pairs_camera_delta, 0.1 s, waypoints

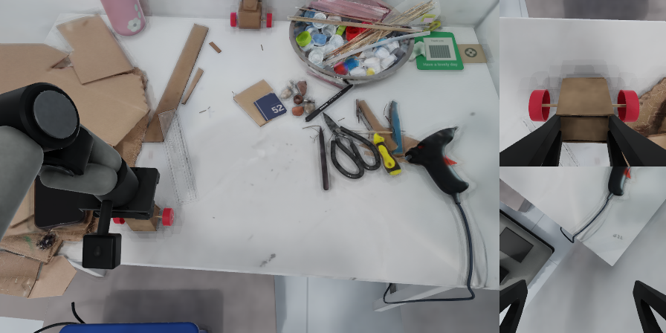R 314 76 279, 3 19 98, 81 -59 9, 89. L -179 71 556, 3 47 88, -100 -3 5, 35. Camera 575, -3 -47 -88

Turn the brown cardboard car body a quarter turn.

L: position x=+0 y=+0 z=+0 rotation rx=-0.3 ry=-4.2 rz=-8.0 grip=-1
